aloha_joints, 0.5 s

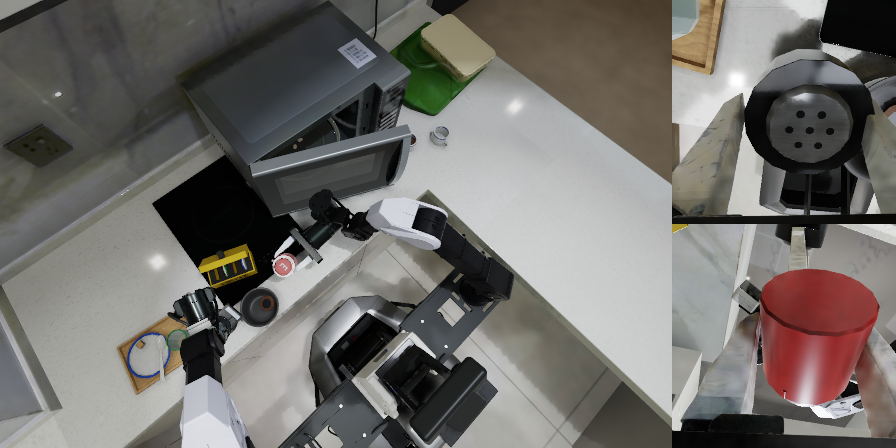R joints 27 141 -72 -47 61 147, 390 40 113, 0 98 -18, -97 -5 -25, 56. L joints -14 121 -77 30 2 -23, 387 254 83, 32 2 -95, 14 -99 3, 66. Camera 164 69 926, 26 -23 -94, -66 -75 0
[-0.250, 2.108, -1.351, 0.528, 0.037, -0.403, 0.65, 0.468, 2.463, -1.254, -0.820, 1.071, 2.560, 0.56]

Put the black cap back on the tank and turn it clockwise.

[-0.371, 2.021, -1.476, 0.573, -0.044, -0.211, 0.25, 0.468, 2.463, -1.254, -0.820, 1.071, 2.560, 0.16]
